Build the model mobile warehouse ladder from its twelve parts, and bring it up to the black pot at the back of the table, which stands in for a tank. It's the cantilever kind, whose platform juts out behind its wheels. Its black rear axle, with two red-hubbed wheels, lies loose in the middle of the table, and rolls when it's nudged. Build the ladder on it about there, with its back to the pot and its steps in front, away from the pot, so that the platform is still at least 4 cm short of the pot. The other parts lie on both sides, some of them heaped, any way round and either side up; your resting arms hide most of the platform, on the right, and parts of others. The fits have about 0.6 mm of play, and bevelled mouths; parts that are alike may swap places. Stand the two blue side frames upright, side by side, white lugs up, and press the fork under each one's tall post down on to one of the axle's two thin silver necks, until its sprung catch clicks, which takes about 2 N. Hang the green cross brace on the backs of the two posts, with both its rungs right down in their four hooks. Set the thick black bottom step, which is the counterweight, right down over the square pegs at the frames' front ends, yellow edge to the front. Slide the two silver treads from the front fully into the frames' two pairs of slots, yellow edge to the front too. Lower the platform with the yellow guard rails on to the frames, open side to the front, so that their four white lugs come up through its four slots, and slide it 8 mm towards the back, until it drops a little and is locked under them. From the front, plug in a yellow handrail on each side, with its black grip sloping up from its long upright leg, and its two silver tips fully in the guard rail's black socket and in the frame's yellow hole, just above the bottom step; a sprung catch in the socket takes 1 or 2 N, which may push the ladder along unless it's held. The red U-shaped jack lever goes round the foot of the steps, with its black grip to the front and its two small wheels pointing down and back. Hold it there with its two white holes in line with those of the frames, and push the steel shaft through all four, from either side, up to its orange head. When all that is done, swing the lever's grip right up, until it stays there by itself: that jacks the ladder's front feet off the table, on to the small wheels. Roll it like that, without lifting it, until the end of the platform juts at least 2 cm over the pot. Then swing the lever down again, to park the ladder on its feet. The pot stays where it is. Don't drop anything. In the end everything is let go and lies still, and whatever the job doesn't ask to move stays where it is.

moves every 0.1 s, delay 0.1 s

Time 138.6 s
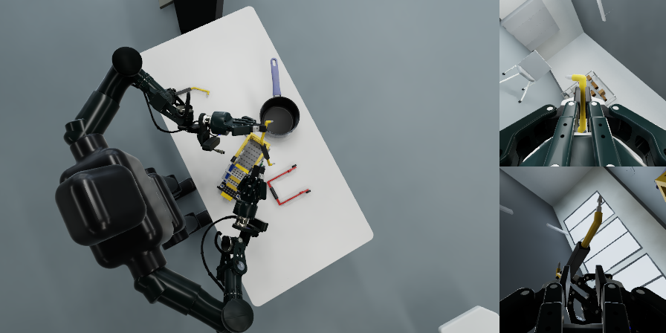C582 R513788288533487593559425469029e492764173 L517765315596477484528581552008e406766364

R502503502503502505500 L503508502496498502493
R504501503504503505500 L504506503496497501493
R504501503504503506500e495520499 L504507503495497501493e499522494
R504502502504503506500e494520498 L504507502495498502493e497524493
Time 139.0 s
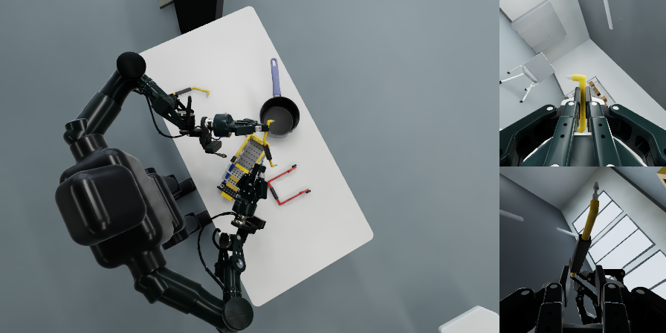C582 R513788289536484592563431464029e492770174 L519768316597478489525584548008e407771362

R503503501503503505500 L503508503495497502493
R504504502504503506500 L502504502
R506503503505504508500
R504503502503503505500e494518500 Le497507499
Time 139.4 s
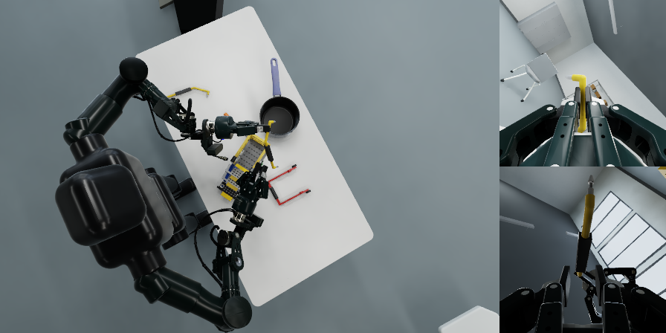C582 R515788289542482589567440456029e490776174 L520771316598480493521587545008e407777360

Re495512498 Le497507499
R501503499
hold
hold
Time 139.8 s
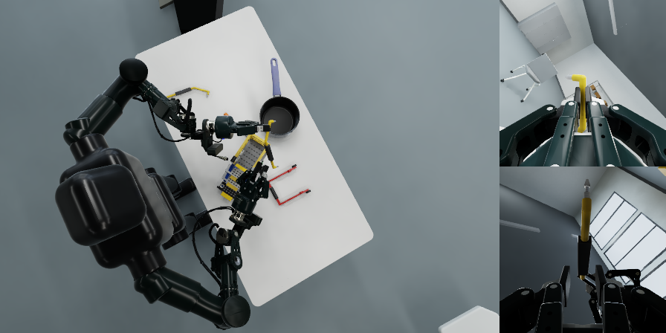C582 R516789290544482588568443454029e489780174 L520771317598480493521587544008e407779360

hold
hold
hold
hold
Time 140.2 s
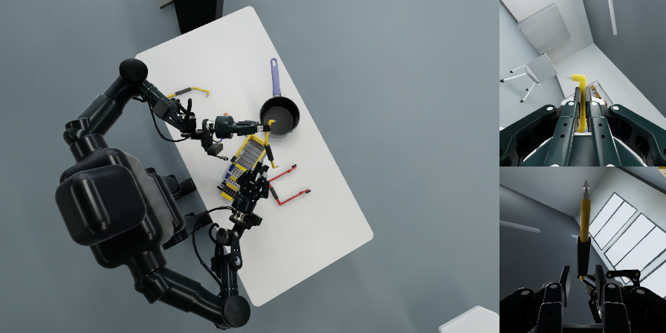C582 R516789290544482588568443454029e489780174 L520771317598479493522587544008e407779360

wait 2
R504499509500500502500
R507498516500501503500
R504496513
R503496511500499501500e495516504
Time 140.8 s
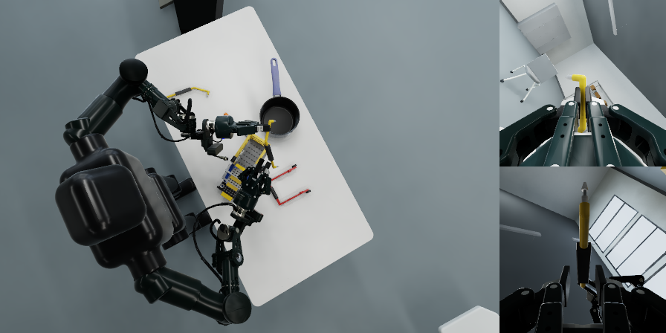C582 R517789293546483587568444453029e490781177 L520771317598479493522587544008e407779360

R505497511e493519504
R505502507500501502500
R503501507
R503499507
